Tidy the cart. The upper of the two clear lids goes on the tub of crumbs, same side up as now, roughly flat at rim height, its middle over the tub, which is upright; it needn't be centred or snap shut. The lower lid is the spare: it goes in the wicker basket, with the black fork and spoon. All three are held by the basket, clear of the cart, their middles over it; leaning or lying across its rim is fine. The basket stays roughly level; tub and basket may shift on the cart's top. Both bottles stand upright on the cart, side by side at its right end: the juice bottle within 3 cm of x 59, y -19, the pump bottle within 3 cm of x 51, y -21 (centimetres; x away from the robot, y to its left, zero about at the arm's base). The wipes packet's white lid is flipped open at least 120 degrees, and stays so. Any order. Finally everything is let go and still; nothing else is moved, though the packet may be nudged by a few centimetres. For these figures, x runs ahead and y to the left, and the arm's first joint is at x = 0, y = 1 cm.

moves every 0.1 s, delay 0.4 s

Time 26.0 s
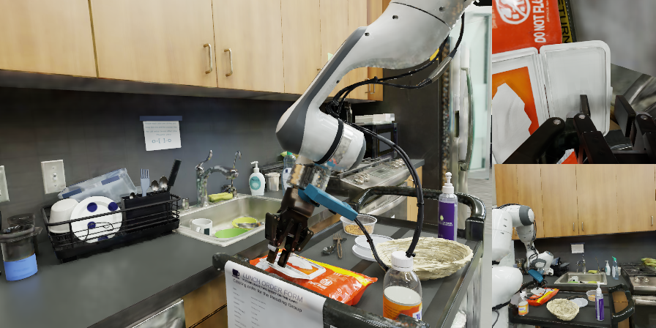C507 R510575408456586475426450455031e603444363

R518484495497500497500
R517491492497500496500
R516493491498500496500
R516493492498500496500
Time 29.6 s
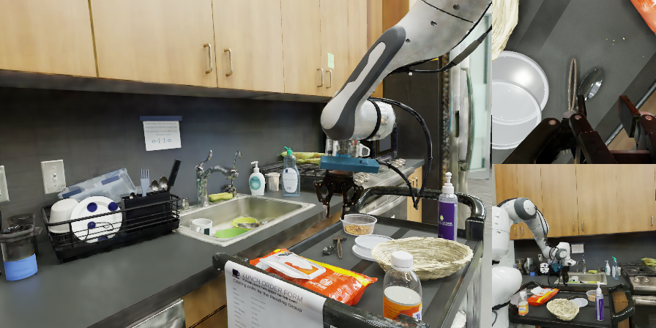C507 R560568458490599502403490524037e613442367

R492529514
R491518513
R490512512
R490508511
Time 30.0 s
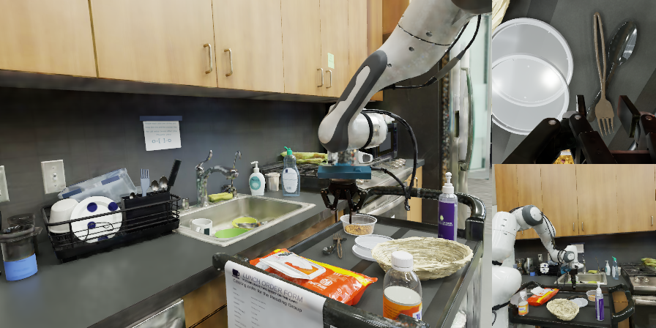C507 R568577470499600499408500540037e607448376

R490508510
R491508510
R491509509
R491509509
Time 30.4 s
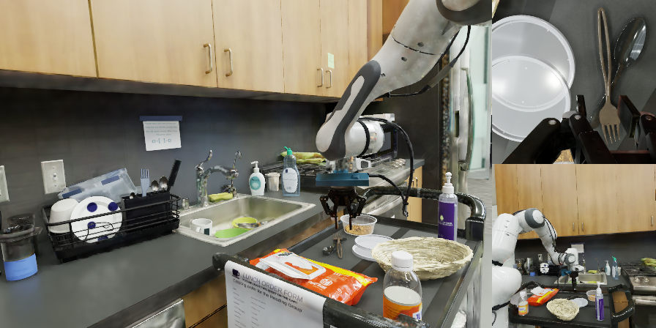C507 R568581470501600499409502541037e605451379

R491509509
R491509509
R491509509
R492509508
R493508506
R496505504
R498501502
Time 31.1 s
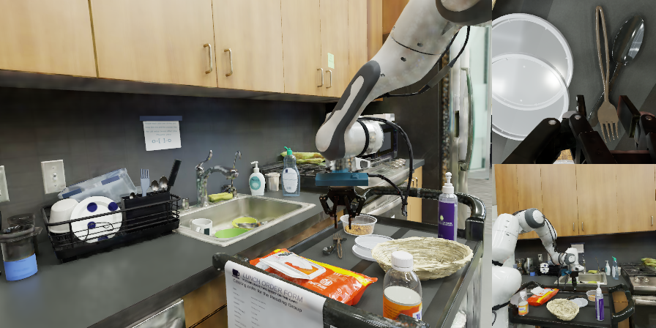C507 R568581471501600499409501541037e604451379

hold
R499497500
R500497499
R500498498
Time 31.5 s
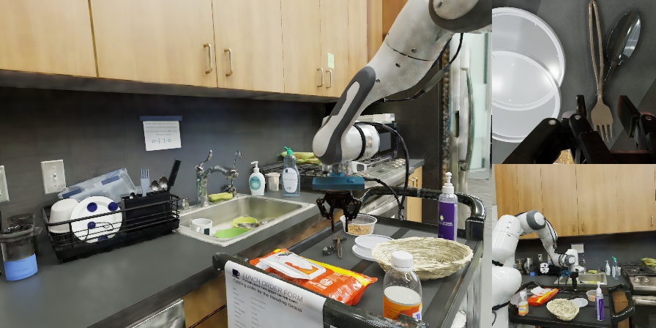C507 R566583473502600500408501540037e603453381

R500498498
R500498498
R500498498
R500498498
R500498498
R498505498
R496511499499501501500
R495521499500502501500
R495529501
